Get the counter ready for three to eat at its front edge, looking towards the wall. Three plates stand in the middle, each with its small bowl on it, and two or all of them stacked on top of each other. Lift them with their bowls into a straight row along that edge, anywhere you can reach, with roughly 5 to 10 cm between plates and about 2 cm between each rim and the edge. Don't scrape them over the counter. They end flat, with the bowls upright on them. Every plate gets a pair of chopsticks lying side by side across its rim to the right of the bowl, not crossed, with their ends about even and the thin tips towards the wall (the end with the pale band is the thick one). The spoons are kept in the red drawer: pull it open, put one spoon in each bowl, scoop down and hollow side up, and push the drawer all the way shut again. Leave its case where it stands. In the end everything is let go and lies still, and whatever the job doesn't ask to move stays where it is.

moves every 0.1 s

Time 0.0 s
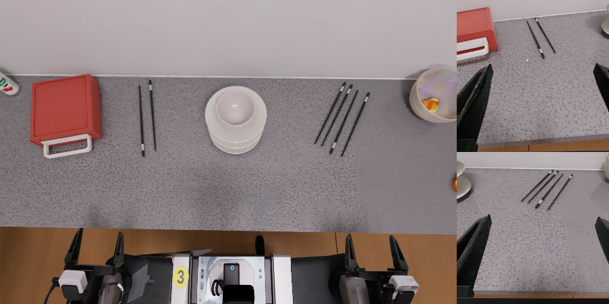C574 R587661245501512599600499499094 L425666247506508599600506493095

L504493503498502495460
L508485507496505491460
L515473517492509484460
L521465525489511478465
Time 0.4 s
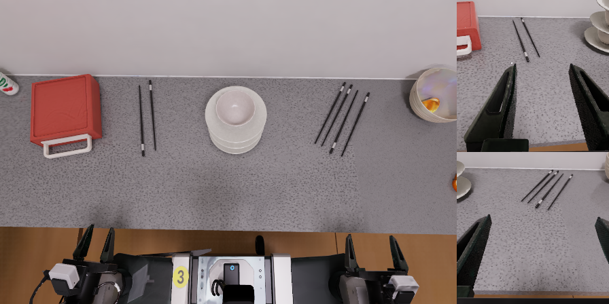C574 R587661245501512599600499499094 L429659251516513598598488486043

L528463538485513474477
L531464548482512472491
L535473556480511473500
L541481558480513474500
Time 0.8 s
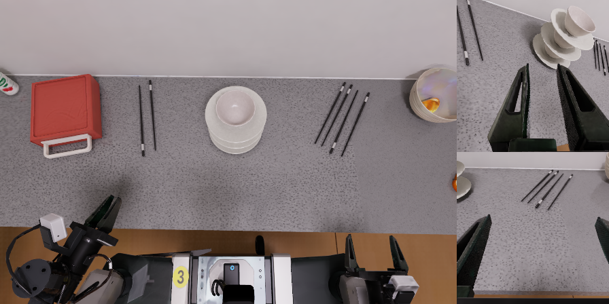C574 R587661245501512599600499499094 L441646268539525589582447479028

L542494560478511476500
L541502561478509478500
L544512558478508480500
L545519556478507482500
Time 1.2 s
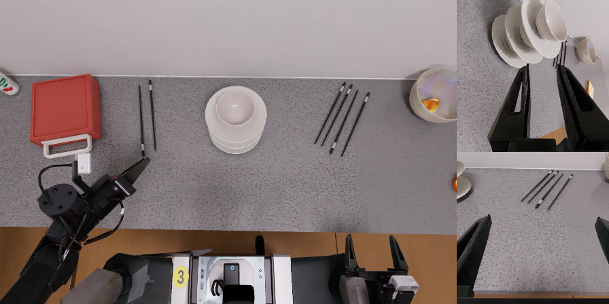C574 R587661245501512599600499499094 L457646290556534575559419493028

L548527551478507483500
L548532548478507484500
L543535539480506487500
L538535532483504490500
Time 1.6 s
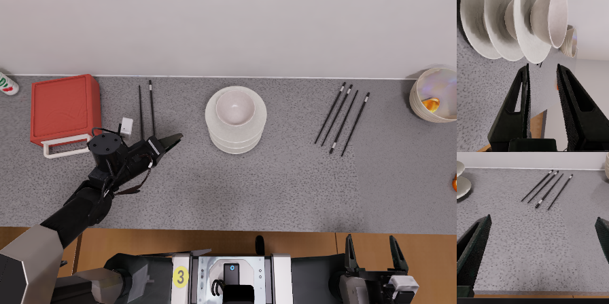C574 R587661245501512599600499499094 L473658306569541560541410514028

L531530522486503492500
L527525517489503493500
L516514510494502497500
L508507504
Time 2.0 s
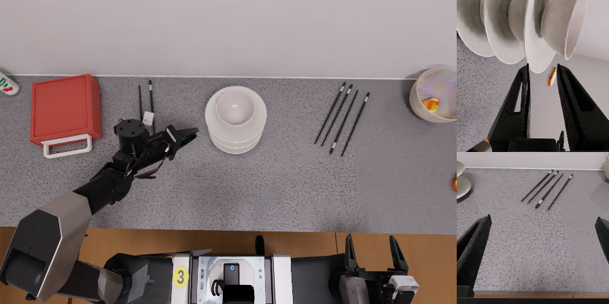C574 R587661245501512599600499499094 L480666312573543553535410525028

L504500500
L503499499
L503499499
L503500499
L502500500
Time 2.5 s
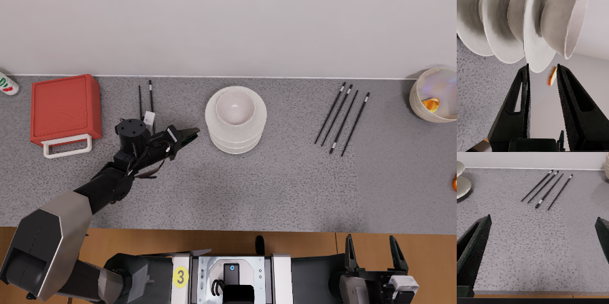C574 R587661245501512599600499499094 L481666312573543553535410525028

hold
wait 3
L503504502501500499500
L506508504502500498500
L511519507502500496500
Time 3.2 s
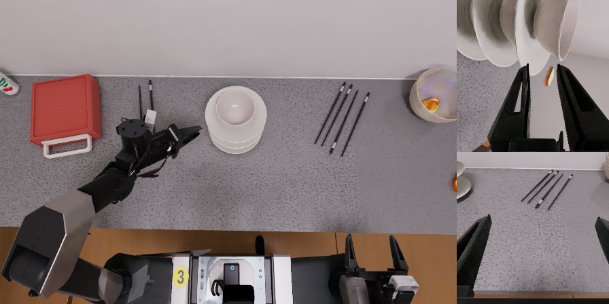C574 R587661245501512599600499499094 L483665314575538554532408521028

L513528509501500495500
L515529510500501497500
L515525510500501498500
L514515510
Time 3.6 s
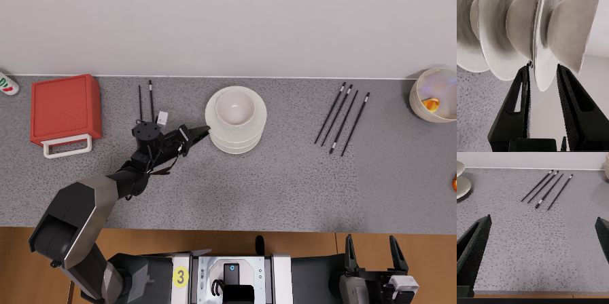C574 R587661245501512599600499499094 L488674317577534554528406519028

L513510510
L512506509
L512506509
L508505505
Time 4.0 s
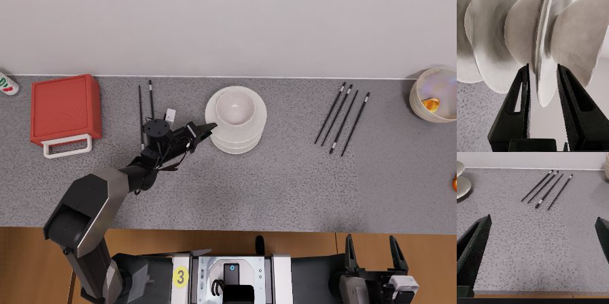C574 R587661245501512599600499499094 L493676321577534554528406519028

L503503502
hold
hold
hold
L500500501500499500472
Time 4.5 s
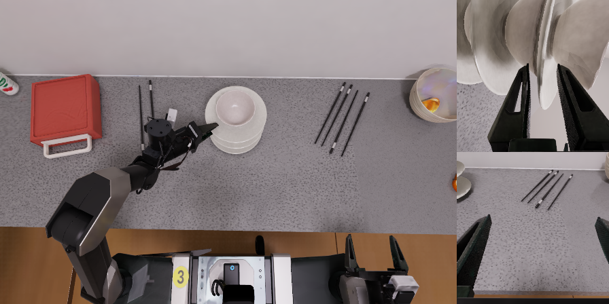C574 R587661245501512599600499499094 L493677321577534554528406519021

L500500501500499500472
L501500500500500500486
L501500500500500500495
L500499500500500500495
L500499500500500500495
L500496500
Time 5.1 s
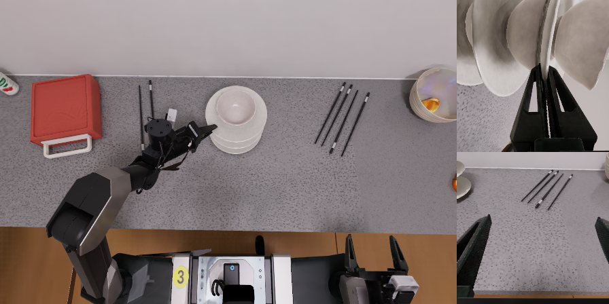C574 R587661245501512599600499499094 L493677321576534555528406520006

L500493500501500499495
L500489500502500498495
L500484500502500497495
L500480500502500497495
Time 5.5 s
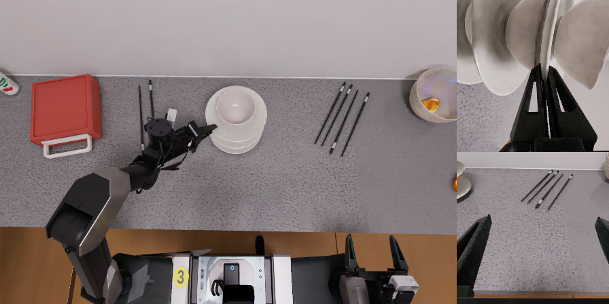C574 R587661245501512599600499499094 L493677321576535554528406521006

L500476500504500497495
L501472501505501497495
L501470502505501497495
L501472503505500497494
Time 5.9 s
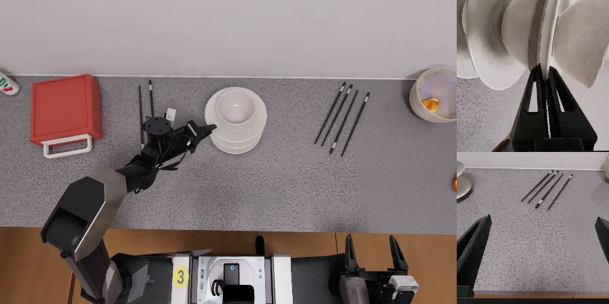C574 R587661245501512599600499499094 L493674320576536554528407523006

L501475503506500497494
L501479503506500497494
L501481503506500497494
L501481503505500497494
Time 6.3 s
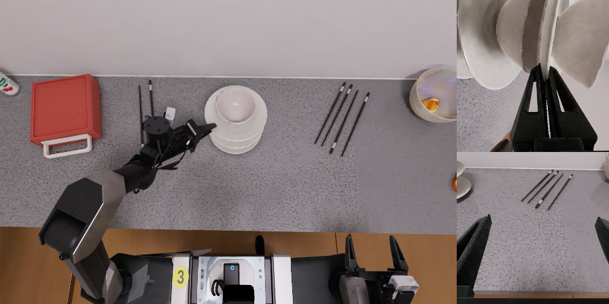C574 R587661245501512599600499499094 L493673320577535554527406522006

L501481503505500497494
L501485502505501498494
L501489501503501499494
L500495501
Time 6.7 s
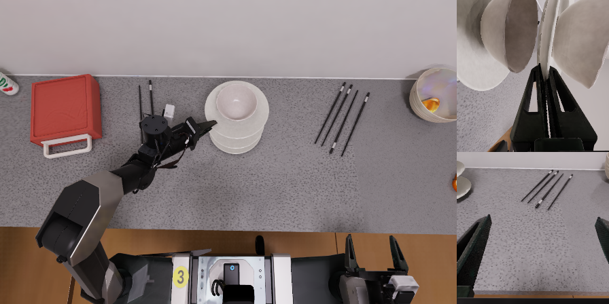C574 R587661245501512599600499499094 L493669321578531555525405519006

hold
hold
hold
hold
hold
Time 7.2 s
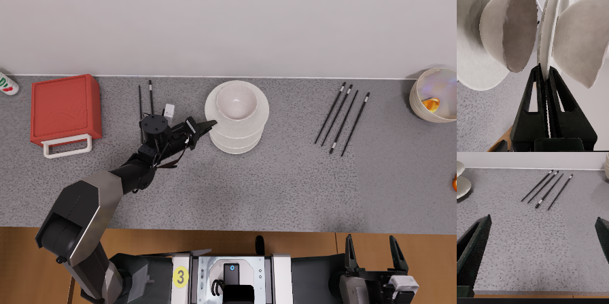C574 R587661245501512599600499499094 L493669321578531555525405519007

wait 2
L496501498
L491502496
L483503492500502500494
L475504492501502500494
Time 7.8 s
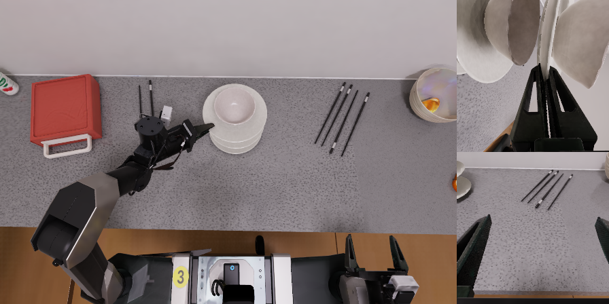C574 R587661245501512599600499499094 L490669318580531552526405517007

L466506490500503500494
L460508487500503500494
L454509484499503500494
L452510483499503500494
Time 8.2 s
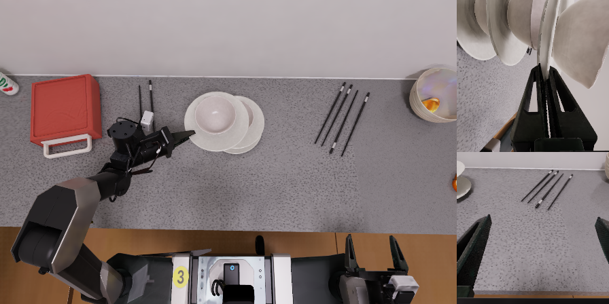C574 R587661245501512599600499499094 L476671313583530547526404514007

L451511482499503500494
L452514480498502500494
L453516477496501500494
L455517475496501500494
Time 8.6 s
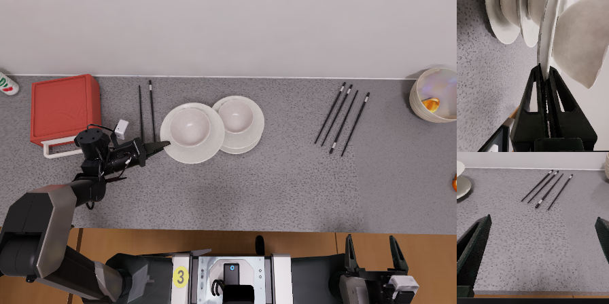C574 R587661245501512599600499499094 L458674306586529543527404511007

L457518473496500500494
L459519471496498499494
L462520469495497499494
L464520467495497498494
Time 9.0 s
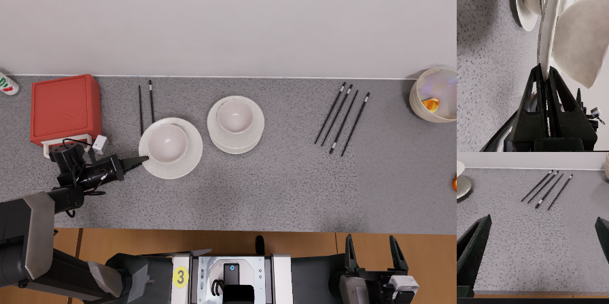C574 R587661245501512599600499499094 L443679296585530544530405509007

L469519468494496497494
L473518469494496496494
L478518470493496496494
L480517472493495495494
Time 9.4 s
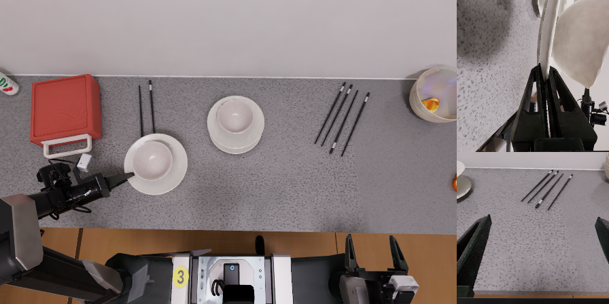C574 R587661245501512599600499499094 L432685285583532546532406509006

L481515474494494495495
L483514475493494493494
L484513475494494493495
L484513475493494493494
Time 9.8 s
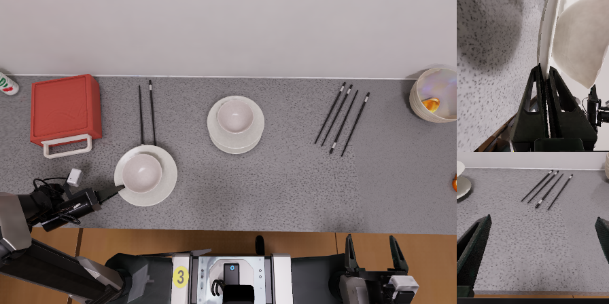C574 R587661245501512599600499499094 L425690277580532550532406509006

L483515473493494493494
L483515472493493493494
L486514476492493492494
L489513479492494493494
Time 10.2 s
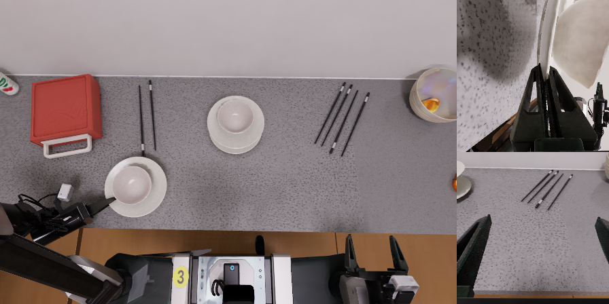C574 R587661245501512599600499499094 L417696269577534554533406512006

L497514485492496495494
L502515490491497496494
L506514494491498499494
L508513494490498501494
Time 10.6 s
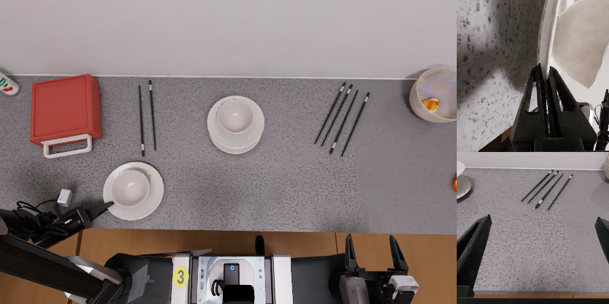C574 R587661245501512599600499499094 L413703267573541554537409520007

L509510495491499503494
L510509494491500503494
L509507493493501501494
L510504492495501497494
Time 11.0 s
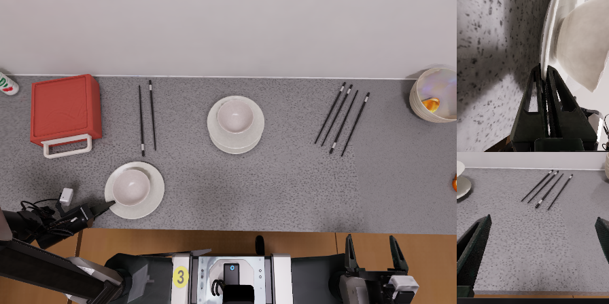C574 R587661245501512599600499499094 L413705268569549554543413524006

L509503492495501496495
L509504491495501496495
L509504491495501495495
L509504492494501495495
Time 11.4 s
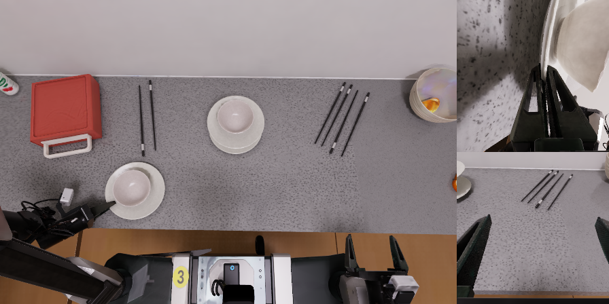C574 R587661245501512599600499499094 L414705268570548553542413524007

L507503493495500496494
L505502495497500498494
L503501497
L501501499
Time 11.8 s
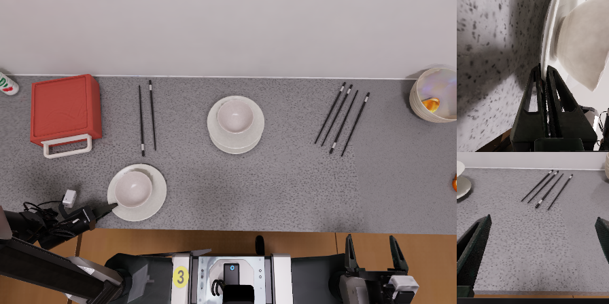C574 R587661245501512599600499499094 L415705266571548552540412527007

hold
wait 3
R500500500500500500460 L500500500500500500522
R500500500500500500460 L500500500500500500522
R500500500500500500460 L500498502501499499517
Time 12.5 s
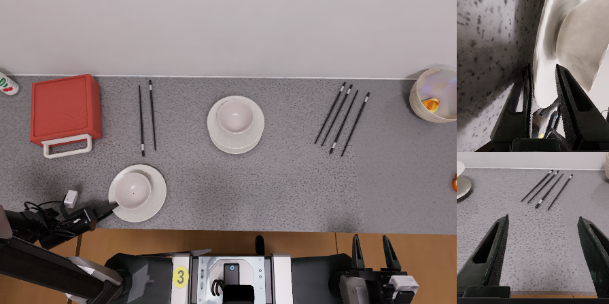C574 R587661245501512599600499499056 L416706266571549550540413528026

R500500500500500500465 L499498502
R500500500500500500477 L499498501
R500500500500500500491
hold
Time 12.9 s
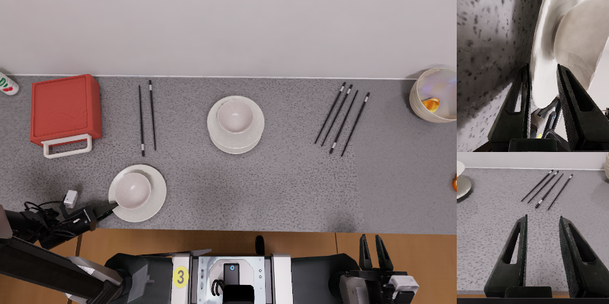C574 R587661245501512599600499499027 L416706266571549550539413528028

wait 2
R496494505499498504500 L495497497
R492489510497496508500 L490493493
R485482519494492513500 L482488489
R480480526491490516500 L479484487
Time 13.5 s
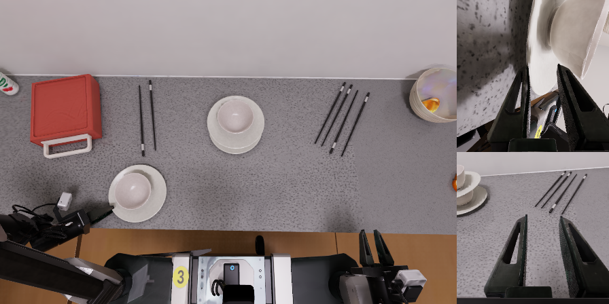C574 R584656249493513599599513505027 L413702262572548549540412527028

R473480539487488520500 L481475491499499500500
R470482549483488522500 L485468494498500501500
R469491557480489522500 L493473506495507505500
R463498561478487523500 L499482516492513509500
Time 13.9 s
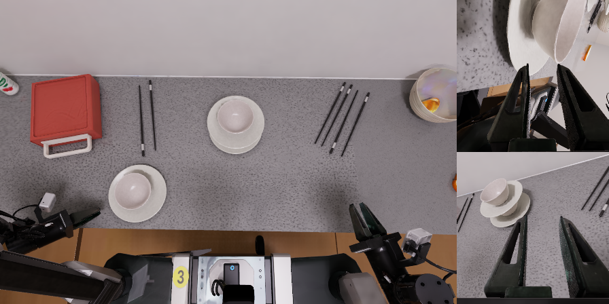C574 R573647264472522594588544516027 L408692262573553544542415531028

R460509564477487523500 L509492531488521516500
R460516566476489523500 L515496541485524520500
R459528565474490521500 L519497551488526526500
R458535564474490520500 L520498555490524530500
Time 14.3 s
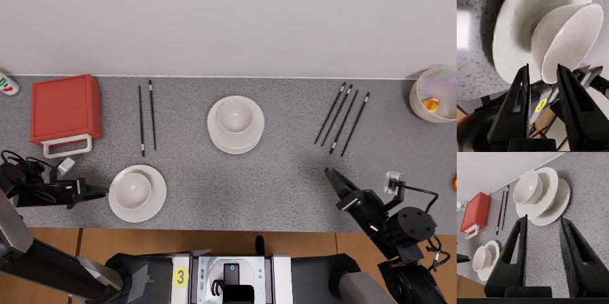C574 R560648285452530582568572513027 L413691277561579509573440532028

R457544559474491519500 L522497560497520533500
R458551555474492518500 L524497562501516534500
R460559547474492515500 L525497564508511533500
R463562540475493513500 L527497565515508531500
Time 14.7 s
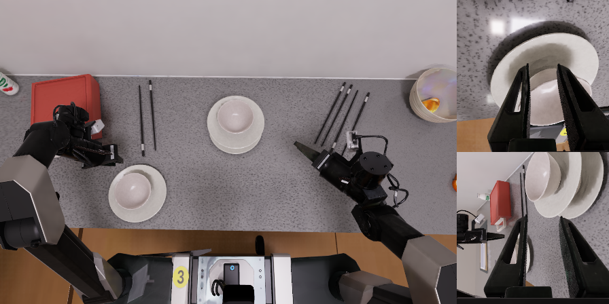C574 R546661303435537567547588497027 L420690300519598504597481518028

R469559530478495511500 L525497559520504524500
R473553523482495509500 L524497553522501518500
R478545515485496506500 L517498539518499511500
R482538512488497505500 L514500527514499506500
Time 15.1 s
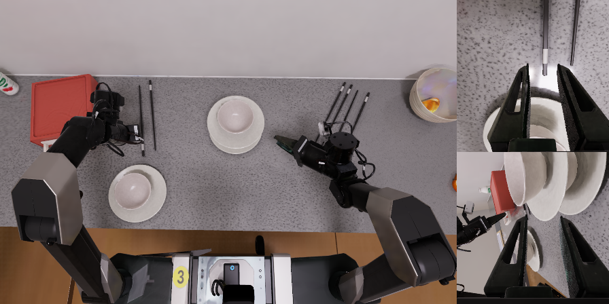C574 R537677311427541555536591480027 L427689318497595531599499515028

R489525506493498503500 L507502513507499503500
R495513503497499501500 L503502503
R498505500
hold
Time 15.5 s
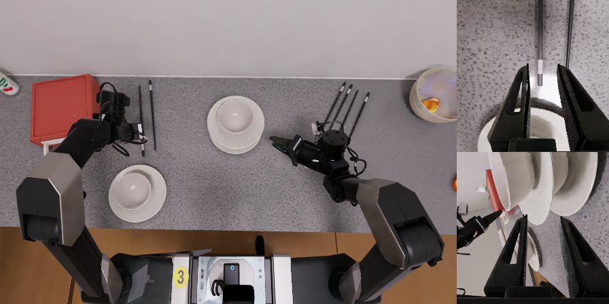C574 R535682312426542552535591476027 L429689320495594534599499515028

hold
hold
hold
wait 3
R497504502 L500505502
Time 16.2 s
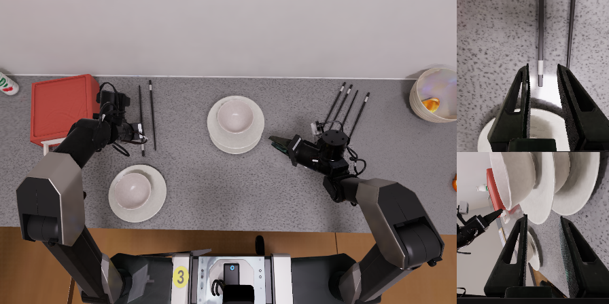C574 R535681313426542552534591476027 L429689321495594535599500515028

R494508504501500502500 L500511505
R488516508502500504500 L499523508
R484525510502500504500 L499533510
R483529509500499502500 L498536509
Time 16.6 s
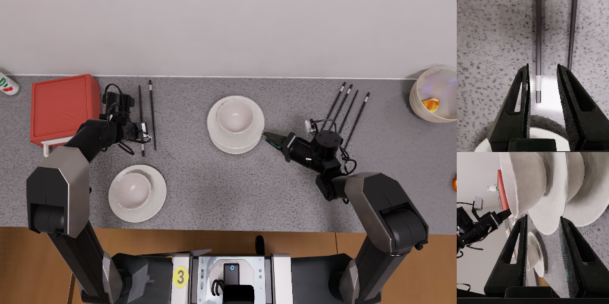C574 R530684316423534554529594482027 L429697324495593536599499515028

R483528508499499501500 L498535508
R485521509 L498527505
R486515509 L499520502
R487512508 L499515500
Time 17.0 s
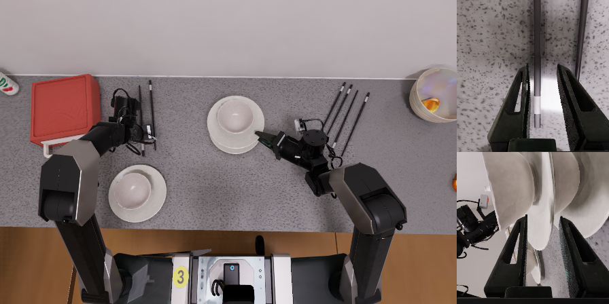C574 R525689320422533554528594482027 L429706326495594535599500515028

R487510507 L499513500
R492508504 L499509499
R497506501 L499505499
R501504500
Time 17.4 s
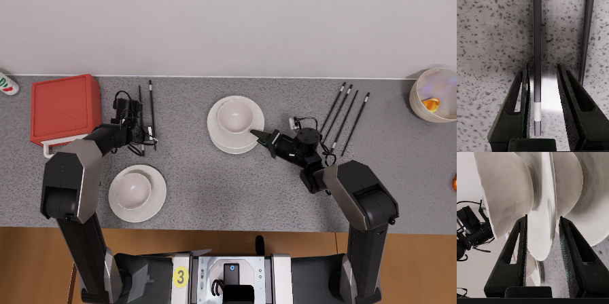C574 R522691321422533553528594482027 L429709326495594535599500515028

R501503500
R501503500
R501502500
hold
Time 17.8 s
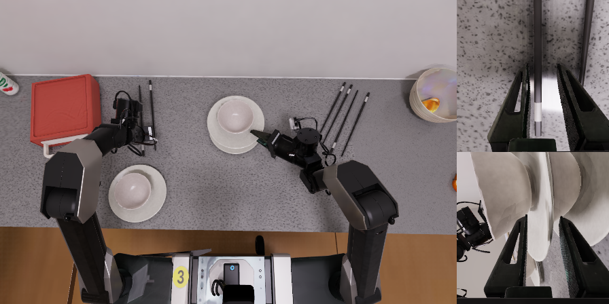C574 R522691321422534553528594482027 L429709326495594535599500515028

hold
hold
hold
R500500500500501500473 L500501500500500500472
R500500501500501500473 L500502500500500500472
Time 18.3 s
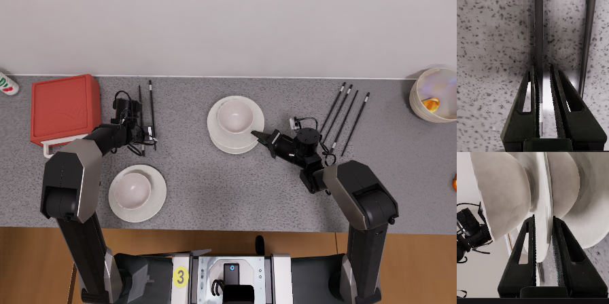C574 R522692321423534554528594481010 L429709326495594535599500515011

R500500500500500500486 L500502500500500500485
R499499500500499501495 L500501499499500500495
R499499500500500501495 L499501499499500500495
R500499500500500500495 L500501499499500500495
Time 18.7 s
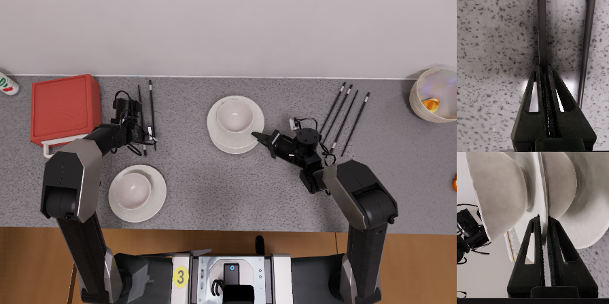C574 R522692321423535554528594480006 L429709326495594535599500515006

R500495500501500501495 L500494499
R500492500 L500487499
R500488500501500502495 L500475500
R500483500502500503495 L500466501
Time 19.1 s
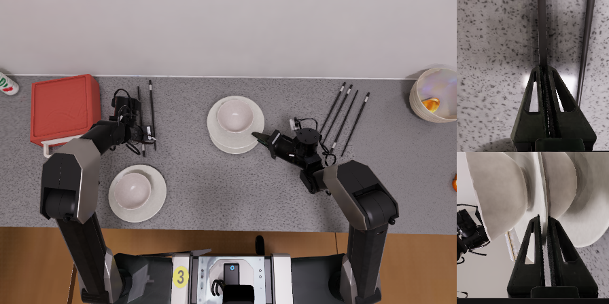C574 R522692321423535554528594479006 L429706325495595531599501515006

R499479501503499503495 L500464504
R499475502504499503495 L501468504503500500495
R499471504505500503495 L501482502
R499468505507500503495 L501491501
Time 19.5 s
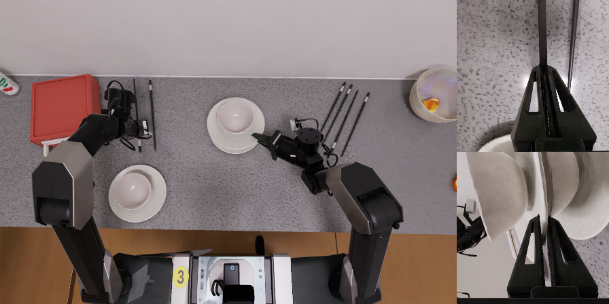C574 R522690320423536552527593476006 L429697326495594533599500515006

R499472506507500503495 L501495500
R499477506506500503495 L501496500
R499481505506500502495 L501496500
R499483505505500502495 L501496501
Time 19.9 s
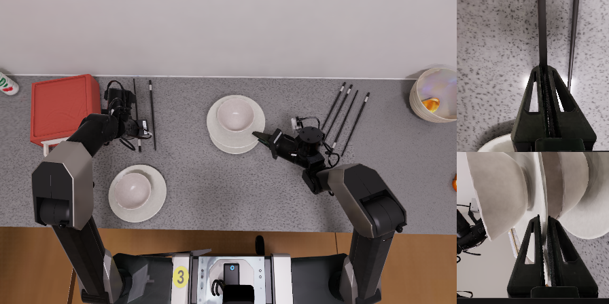C574 R522688320422535553527594477006 L429697326495594533599500515006

R499483505505500502495 L501497500
R499483505506500502495 L500498500
R499485504505500502495
R499491502503500501495
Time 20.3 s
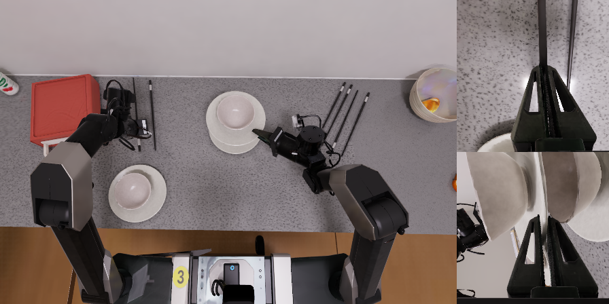C574 R522684321422532554525595481006 L429696326495594534599500515006

R499496501
hold
hold
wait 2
R499501496500498500495 L501494496
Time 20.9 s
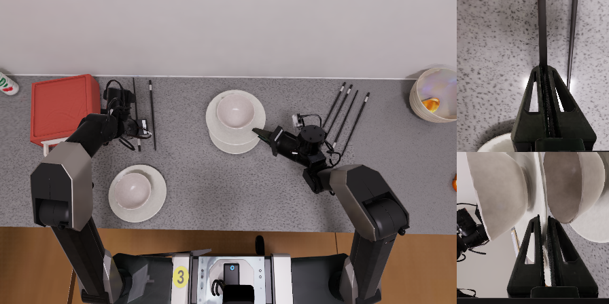C574 R522683321422531554525595482006 L429696326495594534599500515006

R498501491500497500495 L502488492
R497501483500494500495 L506479480
R495502477500492500495 L509475469
R492502469499489500495 L516482453500503500495
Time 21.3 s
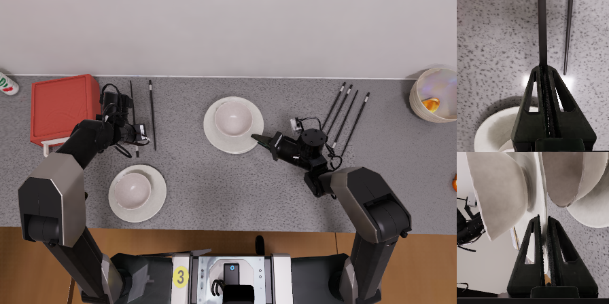C574 R521684315418531548527595485006 L431689317495594534599500515006

R491503463499487500495 L519491444500505500495
R488505457499485500495 L520500436499506500495
R487507454499484500495 L520501435499506500495
R486511452499483500495 L520502434499506500495
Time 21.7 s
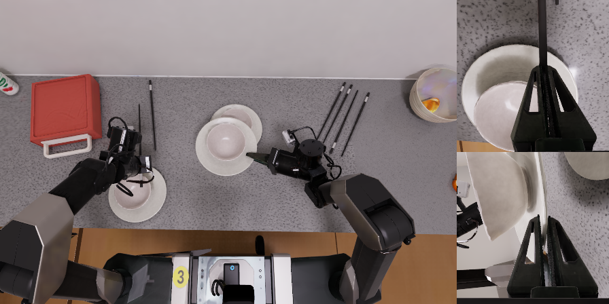C574 R517685300410530531529595491006 L437688294497594533600500509006

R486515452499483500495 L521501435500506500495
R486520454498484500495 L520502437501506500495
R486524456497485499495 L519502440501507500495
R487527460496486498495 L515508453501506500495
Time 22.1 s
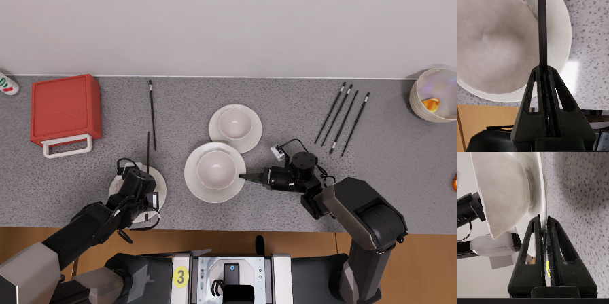C574 R511689285405528513528596500002 L444689270499594534600500503006

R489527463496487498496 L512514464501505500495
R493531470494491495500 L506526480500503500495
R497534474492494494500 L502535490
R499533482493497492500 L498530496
